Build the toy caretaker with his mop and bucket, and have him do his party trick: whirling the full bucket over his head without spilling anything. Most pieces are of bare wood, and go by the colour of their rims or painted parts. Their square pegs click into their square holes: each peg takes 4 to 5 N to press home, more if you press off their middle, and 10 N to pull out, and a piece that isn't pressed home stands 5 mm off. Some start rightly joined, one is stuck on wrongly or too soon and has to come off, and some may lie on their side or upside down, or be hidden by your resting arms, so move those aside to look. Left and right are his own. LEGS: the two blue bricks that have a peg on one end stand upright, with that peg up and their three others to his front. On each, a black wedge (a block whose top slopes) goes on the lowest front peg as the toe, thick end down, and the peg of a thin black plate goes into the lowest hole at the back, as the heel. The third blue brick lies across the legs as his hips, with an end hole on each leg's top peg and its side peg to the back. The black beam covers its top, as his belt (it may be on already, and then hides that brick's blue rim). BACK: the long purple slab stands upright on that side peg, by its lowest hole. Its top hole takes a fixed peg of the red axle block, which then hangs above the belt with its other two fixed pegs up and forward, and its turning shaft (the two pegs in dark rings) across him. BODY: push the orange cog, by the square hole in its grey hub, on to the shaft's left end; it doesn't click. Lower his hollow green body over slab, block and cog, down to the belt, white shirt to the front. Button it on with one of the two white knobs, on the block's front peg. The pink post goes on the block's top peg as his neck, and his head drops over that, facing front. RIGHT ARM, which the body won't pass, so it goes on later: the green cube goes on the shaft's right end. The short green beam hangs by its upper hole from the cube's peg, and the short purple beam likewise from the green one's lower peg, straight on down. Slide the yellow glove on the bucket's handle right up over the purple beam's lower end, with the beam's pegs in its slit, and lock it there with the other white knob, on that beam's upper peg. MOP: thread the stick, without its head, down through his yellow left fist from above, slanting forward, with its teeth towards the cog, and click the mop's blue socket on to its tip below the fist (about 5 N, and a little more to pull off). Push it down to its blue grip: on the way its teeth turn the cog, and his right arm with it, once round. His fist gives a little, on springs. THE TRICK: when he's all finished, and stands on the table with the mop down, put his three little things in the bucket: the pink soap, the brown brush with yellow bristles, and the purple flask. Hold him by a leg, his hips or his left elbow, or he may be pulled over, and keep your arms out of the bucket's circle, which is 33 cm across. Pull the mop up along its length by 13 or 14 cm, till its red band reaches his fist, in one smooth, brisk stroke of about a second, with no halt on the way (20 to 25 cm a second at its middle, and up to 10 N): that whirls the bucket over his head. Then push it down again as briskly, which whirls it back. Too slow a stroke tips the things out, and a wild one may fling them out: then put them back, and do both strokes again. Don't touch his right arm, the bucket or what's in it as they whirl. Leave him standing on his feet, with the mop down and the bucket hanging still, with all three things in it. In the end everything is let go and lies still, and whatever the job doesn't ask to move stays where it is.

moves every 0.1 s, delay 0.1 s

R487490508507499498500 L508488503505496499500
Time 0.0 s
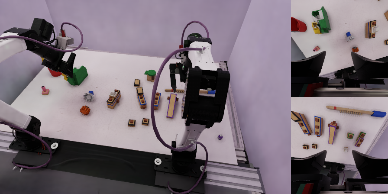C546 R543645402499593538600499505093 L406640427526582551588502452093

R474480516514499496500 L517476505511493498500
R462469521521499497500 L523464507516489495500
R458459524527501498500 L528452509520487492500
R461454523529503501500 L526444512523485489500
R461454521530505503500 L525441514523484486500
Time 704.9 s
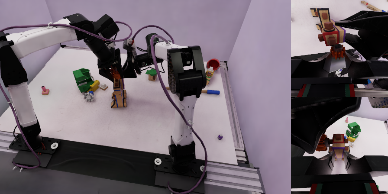C546 R469637419404528494492495600031 L470632406535591520593463506044

L483521484490498510490
L483521484490498510490
L483521484490498510490
L483521484490498510490
L483521484490498510490
L483521484490498511490
L483521484490498510490
L483521484490498510490
L483521484490498510490
L483521484490498511490
L483521484490498511490
L483521484490498511490
L483521484490498510490
L483521484490498510490
L483521484490499511490
L483521484490499511490
L483521484490499511490
L483521484490499510490
L483521484490499510490
L482522483491501510490
L482522483492503510490
L482522483492502510490
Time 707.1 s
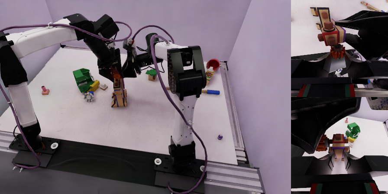C546 R469636419404528494492494600031 L470632406535591520593463507044

L482522483491502510490
L482522483491501510490
L482522483491501510490
L482522483491501510490
L482522483491501511490
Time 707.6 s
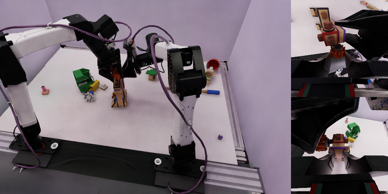C546 R469636419404528494492494600031 L470632406536591521592462505044

L482522483491501511490
L482522483491501511490
L482522484491501511490
L482522484491501511490
L482522483491501511490
L482522483491501511490
L482521484491501511490
L482521484491501511490
L482522483491501511490
L482522484491500511490
L482521484491500511490
L482521484491500511490
L482522484491500511490
L482521484491500511490
L482522484491500511490
L482522484491500511490
L482521484491500511490
L481522486490501511490
L481523487490502510490
R499501498 L481523491491502510490
R499501497499499501490 L481523494492501511490
R499501497 L482523495493500511490
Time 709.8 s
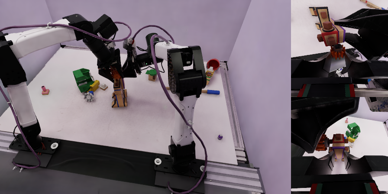C546 R469636419404527494492495600031 L470632405538591518592461504044

R499501496498499501490 L482523498494499511490
R498501495 L482524501494499512490
R498501495497499501490 L482524504495498512490
R498501494497499501490 L482524506496498512490
R498501494497499501490 L482524506496498512490
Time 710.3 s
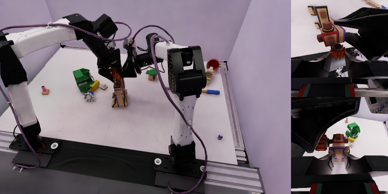C546 R469636419404527494492495600031 L470632406539591516592460503044

R497501493497498501490 L481524505497497512490
R497501493497498501490 L481524505497497512490
R497501493497498501490 L481524505497497513490
R497501493497498501490 L481524505497497513490
R497501493497498501490 L481524505497497513490
R497501493497498501490 L481524505497497512490
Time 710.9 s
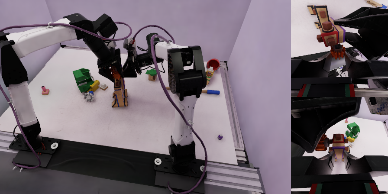C546 R470636419404527494493495600031 L470632406539591515592460503044

R497501493497498501490 L481524505497496512490
R497501494 L483522502497497512490
R497501496498499501490 L485520498496497512490
R497501496 L485520498497497512490
R498501497 L486518496496497512490
R498501497499499500490 L488517494496497512490
R498501498 L488516492496498512490
R498501499 L490514490496498512490
